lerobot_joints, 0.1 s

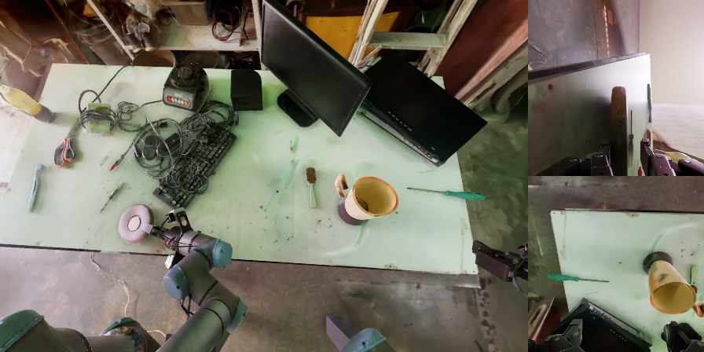R joints 45 -126 111 -95 -70 -41, 376 -366 416, 48 0 -88, 0 100 0, 88. L joints 57 -76 145 -119 -28 -43, 403 481 58, 24 90 -35, 10 34 94, 33. Camera 321 58 948, 31 5 -95, 6 -100 -3
{"right_j1.pos": 44.9, "right_j2.pos": -126.3, "right_j3.pos": 111.1, "right_j4.pos": -95.0, "right_j5.pos": -70.2, "right_j6.pos": -41.2, "right_grip.pos": 100, "left_j1.pos": 56.9, "left_j2.pos": -75.6, "left_j3.pos": 145.0, "left_j4.pos": -118.6, "left_j5.pos": -27.7, "left_j6.pos": -42.9, "left_grip.pos": 38}

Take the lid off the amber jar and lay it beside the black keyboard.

{"right_j1.pos": 44.9, "right_j2.pos": -126.3, "right_j3.pos": 111.1, "right_j4.pos": -95.0, "right_j5.pos": -70.2, "right_j6.pos": -41.2, "right_grip.pos": 100, "left_j1.pos": 59.8, "left_j2.pos": -78.4, "left_j3.pos": 146.4, "left_j4.pos": -130.9, "left_j5.pos": -32.6, "left_j6.pos": -30.0, "left_grip.pos": 39}
